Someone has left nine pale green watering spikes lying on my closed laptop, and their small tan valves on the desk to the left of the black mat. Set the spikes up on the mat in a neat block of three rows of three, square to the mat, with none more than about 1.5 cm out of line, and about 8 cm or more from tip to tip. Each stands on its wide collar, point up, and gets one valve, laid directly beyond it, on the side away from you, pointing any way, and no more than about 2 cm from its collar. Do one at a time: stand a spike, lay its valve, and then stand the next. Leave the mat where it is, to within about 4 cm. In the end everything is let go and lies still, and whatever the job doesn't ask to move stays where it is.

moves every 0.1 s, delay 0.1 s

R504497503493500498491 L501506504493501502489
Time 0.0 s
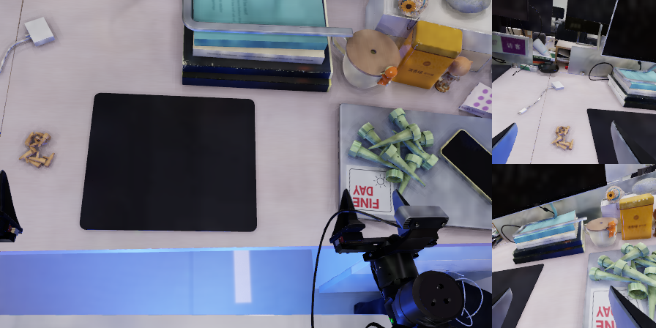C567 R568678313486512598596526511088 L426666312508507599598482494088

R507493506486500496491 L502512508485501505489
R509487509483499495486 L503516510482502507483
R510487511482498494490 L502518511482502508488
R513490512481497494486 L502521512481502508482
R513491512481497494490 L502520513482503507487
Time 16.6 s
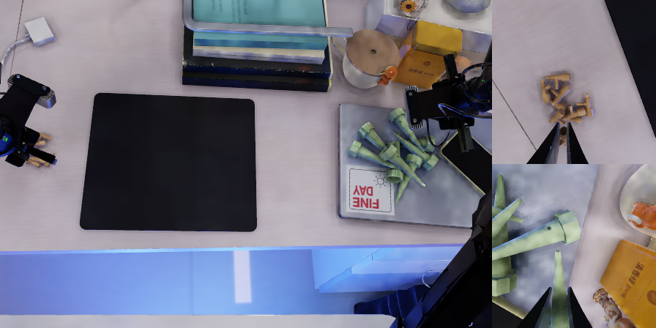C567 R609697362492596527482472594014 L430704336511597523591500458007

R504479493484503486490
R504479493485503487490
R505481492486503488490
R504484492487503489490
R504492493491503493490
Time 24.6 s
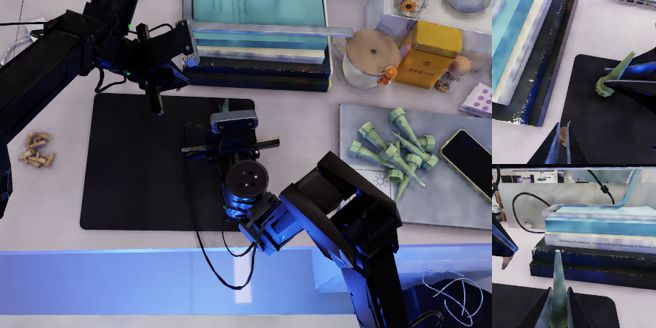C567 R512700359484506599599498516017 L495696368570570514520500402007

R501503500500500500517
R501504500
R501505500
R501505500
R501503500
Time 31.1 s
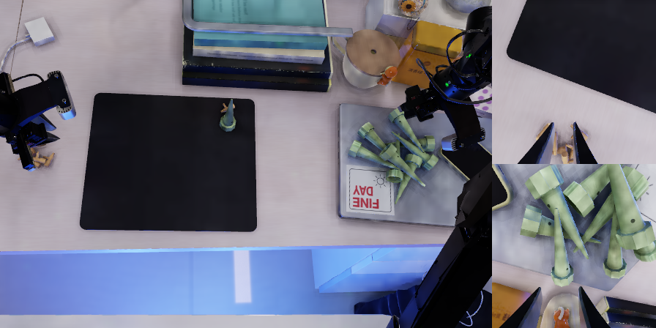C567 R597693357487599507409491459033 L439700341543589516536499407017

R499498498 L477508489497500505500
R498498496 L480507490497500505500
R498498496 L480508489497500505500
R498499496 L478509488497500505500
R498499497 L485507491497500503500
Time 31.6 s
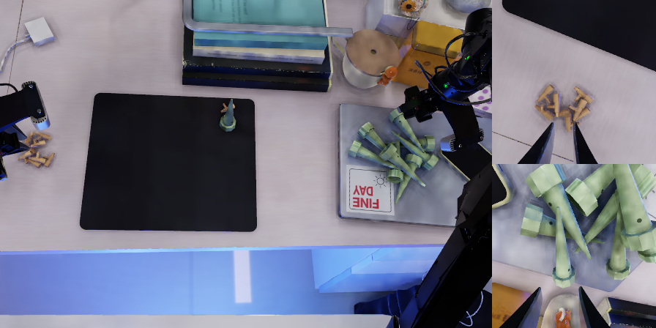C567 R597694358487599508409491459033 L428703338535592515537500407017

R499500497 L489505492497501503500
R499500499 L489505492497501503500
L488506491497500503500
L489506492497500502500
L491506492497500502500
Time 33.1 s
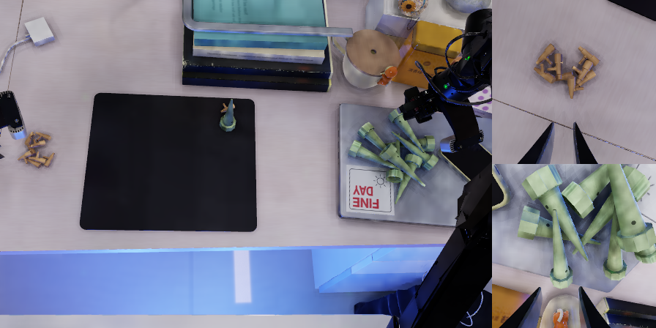C567 R597694357486599508409491459033 L418705335529595513538501408017

L500503497
L500502499
hold
hold
hold
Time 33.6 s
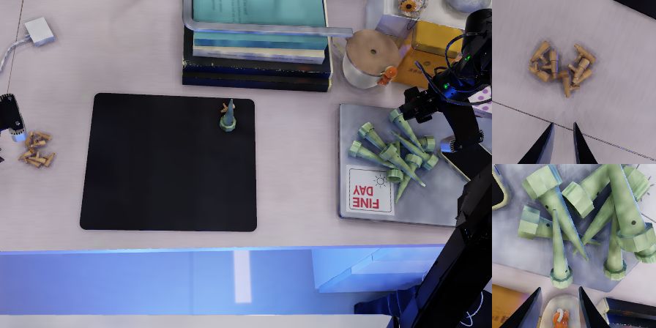C567 R597694357486599508409491459033 L418706334529595511538499408017

R499506500501501504500 L505504502499500503500
R497512500503501507500 L511508505497501506500
R497517501505501509500 L514511508497500508500
R498517503507501509500 L512512509497499509500
R498514505506500505500 L507512507499499507500
R499513504504500502500 L502512505500499504500
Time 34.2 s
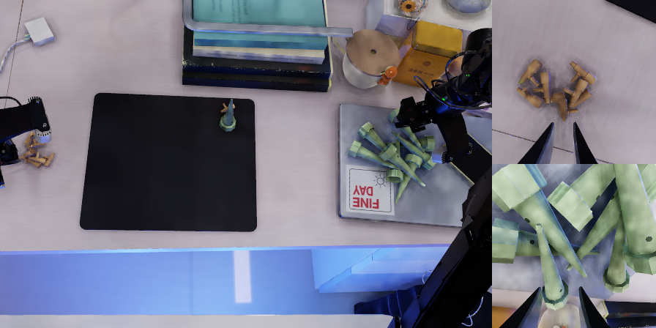C567 R595701356475596512410481461033 L424711335519598506536498407017

R499509503 L499510504
R499507502 L499509503
R500504502 L498507502
R500502501 L498507503
R499502501501499500475 L498507503501499501483
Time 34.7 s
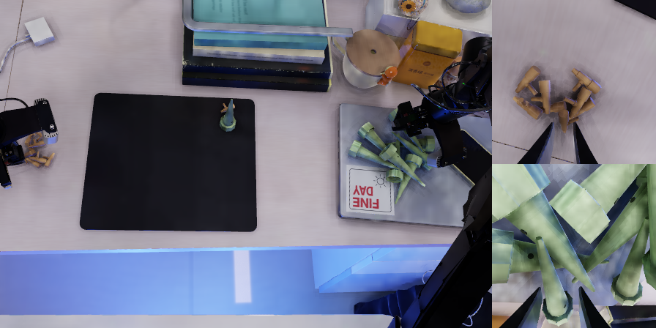C567 R595705357474596514410482461033 L424713336518598505536499407018

R499502500500499500475 L498507503501499501483
R499501500500500500488 L498504502500499501495
R499500500500500500492 L498505500
R500500500500500500492 L499504500
R500501500500499500492 L499504500
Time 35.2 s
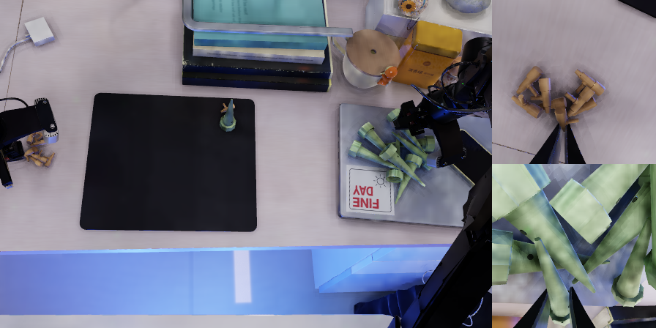C567 R595705357474596514410482461017 L424714336518598506537499407004

L499504500
L499504500
R500495500 L499502500
R500490500 L498499500
R500482500499500497490 L498495500501500500497
R500477499498500494490 L497491499501500498497
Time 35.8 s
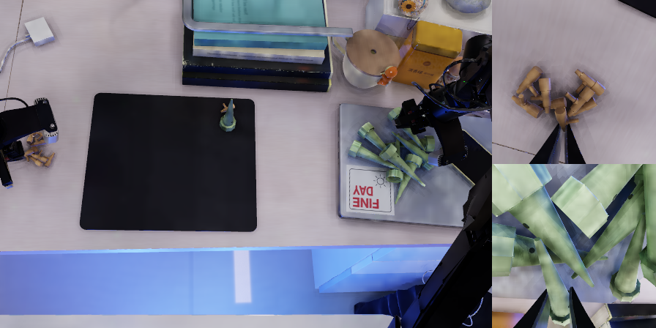C567 R595703357474596514410482460017 L424713336518598506537499407004

R501472499496500491490 L494487497502500496497
R503471498496500490490 L493485497503500494497
R504476496495500490490 L495486498503501494497
R503488495496501494490 L499491498502501495497
R503491496497501495490 L499492498502501496497
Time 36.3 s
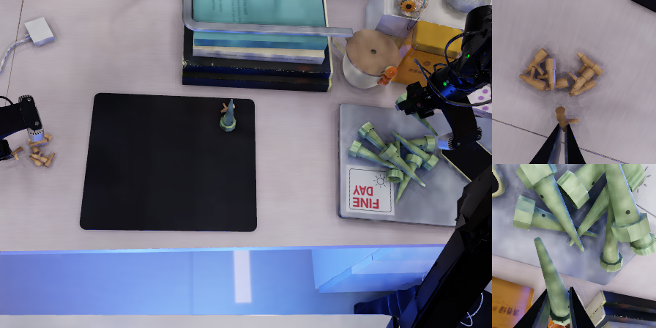C567 R595691358486598510409491459017 L421710335522597508538499408004

R503490497497501495490 L498491498502501496497
R503489499497500495490 L498491499502501496497
R502491498497500495490 L498492499502501496497
R503493497497501496490 L499492499502501496497
R503493497498501496490 L499492499502501497497
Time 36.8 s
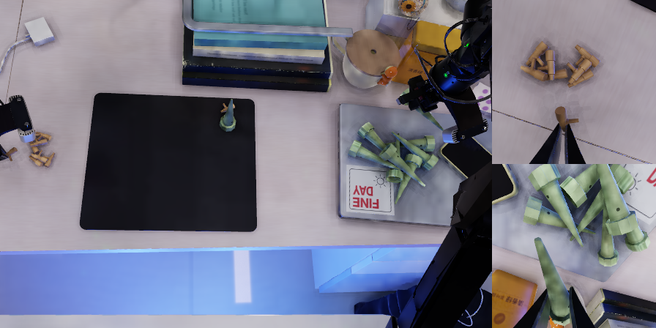C567 R595687358491599507409495459017 L419709334526596509538499408004

R503493498498501496490 L499492499502501497497
R503493498498501496490 L499492500502501497497
R502496498498500497490 L500494500502500497497
R503499498 L502494500
R503500498 L503495501
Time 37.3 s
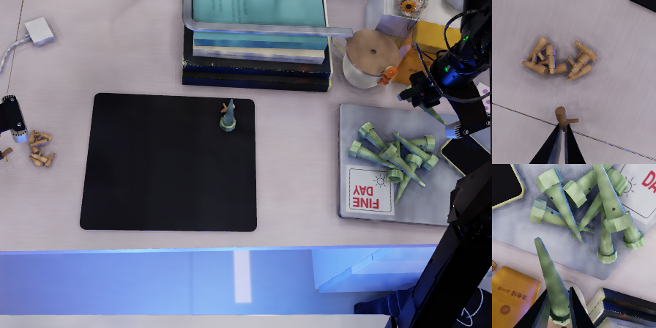C567 R595684358495600506409497459017 L418708334528596510538499407004

R503500499 L502495502
R503499499 L502495502
R503499499 L502495502
R502500499 L501496501
L501497501
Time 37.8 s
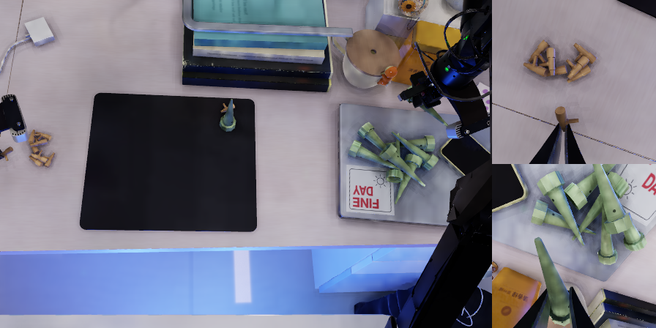C567 R596684357496600505409498459017 L418707334529595511538499407004

hold
hold
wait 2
R500500500501477498490 L503499500499502499497
R500500500502453497490 L507497501499504498497
R500500500502439496490 L511497501499504497497
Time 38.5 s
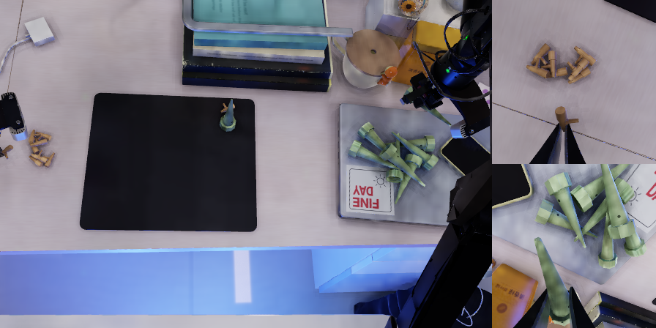C567 R596684357496600505417499444017 L419705334530595511537500407004

R500500500502435496490 L515498500499504497497
R500500500502434496490 L518497501499504497497
R500499500503434496490 L519496502499504497497
R500499501503434496490 L520495502499504497497
R500499501503433496490 L520496501498504497497
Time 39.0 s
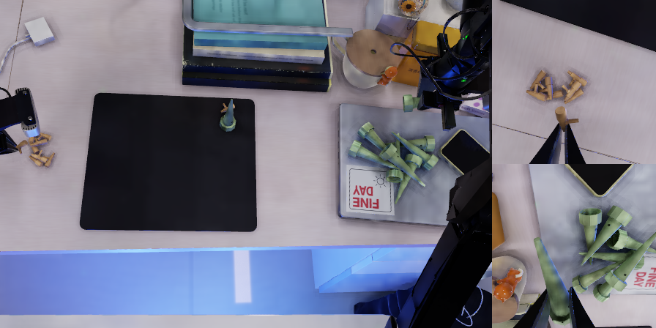C567 R596684356496600504502504400017 L426702336535593509530499404004

R491495499507450499490 L520496501498503497497
R481490496510468502490 L519497501498503497497
R471482497513478505490 L520497502499503496497
R466479499515480505490 L520497502499503496497
R464481498514481505490 L520497502499503497497
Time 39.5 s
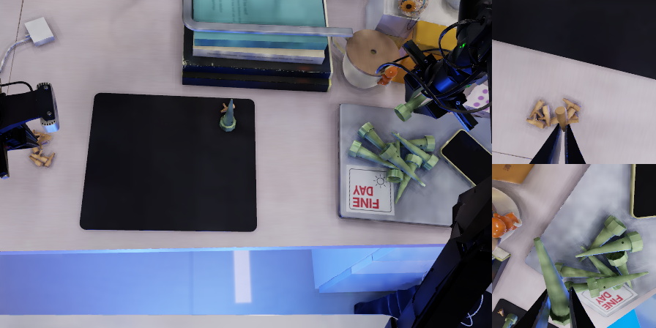C567 R590681353491599512560514421017 L435700337539592507523497403004

R464482498514481504490 L520497502498503497497
R464482497515481504490 L521498502498503497497
R464482497516482503490 L521499501498503497497
R464482497516482503490 L521499501499503497497
R463483498517482503490 L520499502499503497497
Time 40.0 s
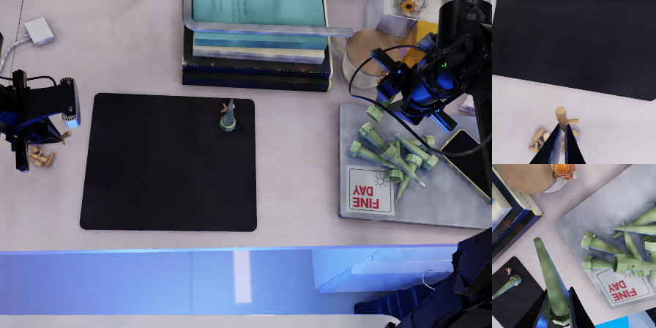C567 R574675349481595526578531445017 L444697338544590504516496401004

R463484497517483502490 L521499503499503496497
R462484497517483501490 L521499503499503496497
R462485498518483501490 L521499502499503497497
R462486497518484501490 L521500502499503497497
R462487497518484501490 L521501502499503497497
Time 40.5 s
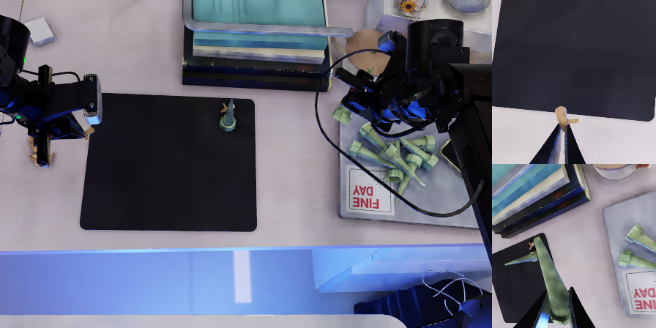C567 R557670345472587541588541475017 L454696340548588501510496401004

R461487497519484500490 L521501503499503496497
R461489497519485499490 L521501504500503496497
R462489497520486499490 L521501504500503496497
R463491498520487498490 L521501504500503497497
R463493498521487498490 L522501504500503497497
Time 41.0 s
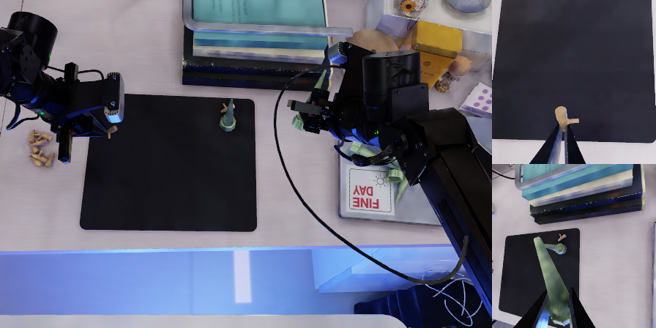C567 R540668341462576553591541507017 L463696341553585498504496400004

R463496497521487498490 L522502504500503496497
R464498497521488497490 L522502504500503496497
R465502498522489497490 L521503504500503496498
R467506499522489497490 L522503504500503496498
R472511500523490497490 L522503504500503496497
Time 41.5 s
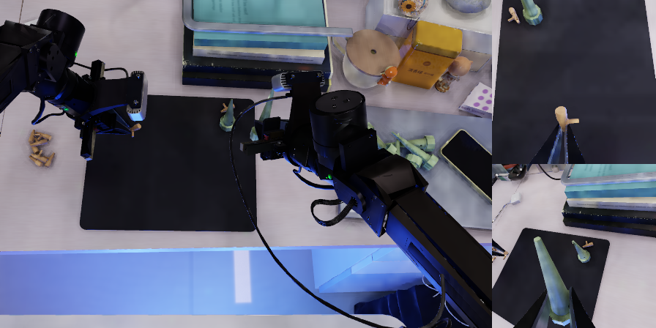C567 R524673337455562564589529535017 L473696343557582496498496400004

R474514500523490497490 L522503504501503496497
R479519501523491497490 L522504504501503496498
R483519502524491497490 L522504504500503496497
R488520503517495499490 L521504504500503496497
R489519503511497501490 L521504504500503496497
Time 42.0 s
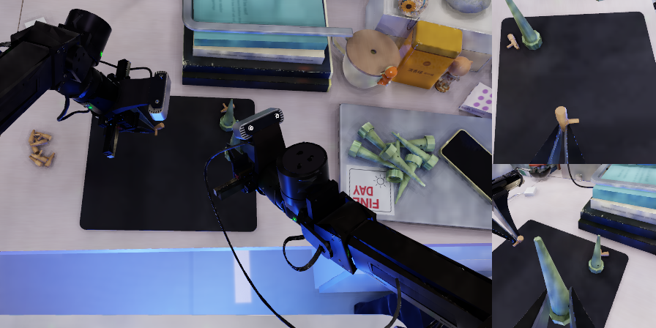C567 R515688335449548572584509554017 L482697345561579493492498400004

R492521503507499502490 L520505503501503496497
R495524503505499503490 L519504503501503496497
R496521503504499503490 L516503503501503496497
R496518502504499503490 L513503503501503496498
R496511502505499503490 L508503502500502497497
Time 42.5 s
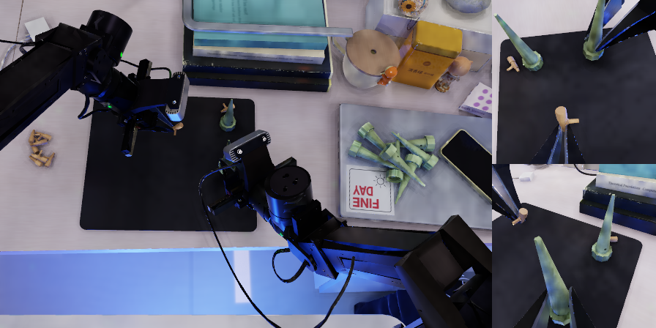C567 R514703335449545573583506555017 L490698346565576491487500401004

R496506502504499503490 L504502501
R496497503504499503524 L503501500
R498497501502500502524 L502501500
R498496501502500501517 L502502500
R498495501 L502501500
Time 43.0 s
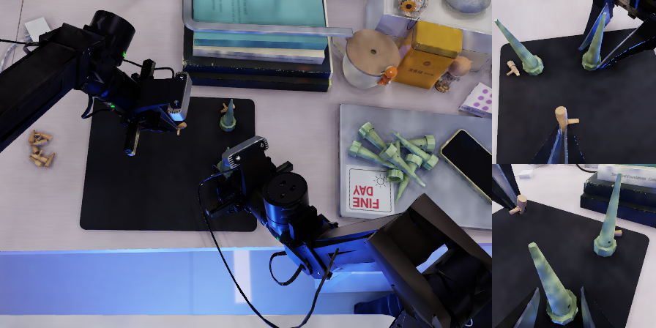C567 R513707336448543574583506555039 L491699346566575490486500401004

R497495500 L502501500
R497495500
R498496500
R501491498
R503485495
